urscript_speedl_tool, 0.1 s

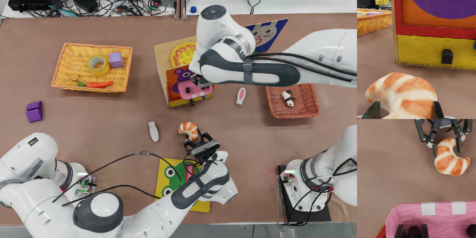R 103 781 446, 3 100 -8, -96 1 -28, 19. L 59 992 300, -41 31 86, 90 -2 43, 59. Camera 1034, -1 94 35, 100 1 0

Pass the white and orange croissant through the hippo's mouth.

speedl(in_tool([0.000, 0.000, 0.000, 0.00, 0.00, 0.00]), a=5) # right
rq_move(255) # right
speedl(in_tool([0.165, 0.116, -0.019, -0.30, 0.33, 0.05]), a=5) # left
rq_move(199) # left
